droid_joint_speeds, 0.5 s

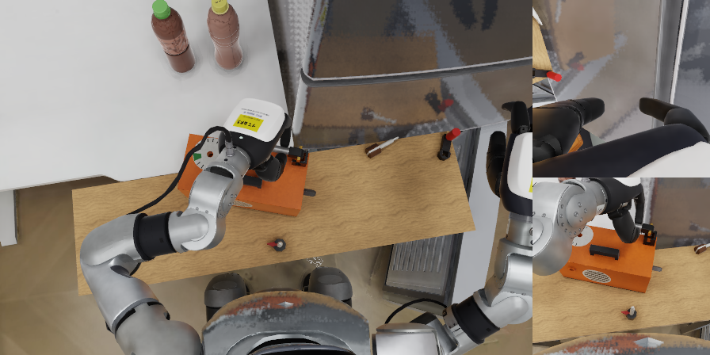R joints 9 -23 -60 -20 -55 -37 16, 318 -363 282, 80 -5 -60, 60 1 80, 38, tips -19 95 190, -19 148 198, -18 100 111, -38 101 108, -57 106 101. L joints -49 42 -56 -35 23 62 -37, 323 -21 161, -8 -48 -88, 97 -25 5, 12, tips 10 107 186, 11 135 192, 12 102 112, 31 108 109, 50 113 101. Camera 117 22 891, 21 -1 -98, -5 -100 0

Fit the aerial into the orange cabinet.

[0.00, 0.00, 0.00, 0.00, 0.00, 0.00, 0.00, 0.61, 0.000, 0.000, 0.000, 0.000, 0.000, 0.000, 0.000, 0.000, 0.000, 0.000, 0.000, 0.000, 0.000, 0.000, 0.000, 0.05, -0.03, -0.01, 0.04, 0.01, -0.03, 0.06, 0.95, 0.000, 0.000, 0.000, 0.000, 0.000, 0.000, 0.000, 0.000, 0.000, 0.000, 0.000, 0.000, 0.000, 0.000, 0.000]
